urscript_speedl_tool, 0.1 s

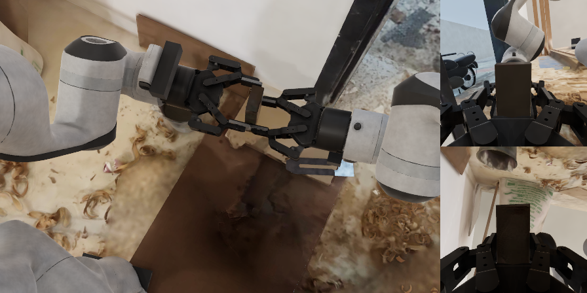R 78 645 303, -92 22 32, -29 16 -94, 43. L 52 605 305, 96 -1 -29, -28 16 -95, 70. Camera 946, 0 94 35, 100 0 0

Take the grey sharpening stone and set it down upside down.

speedl(in_tool([0.000, 0.000, 0.000, 0.00, 0.00, 0.00]), a=5) # right
rq_move(245) # right
speedl(in_tool([0.000, 0.000, 0.000, 0.00, 0.00, 0.00]), a=5) # left
rq_move(46) # left
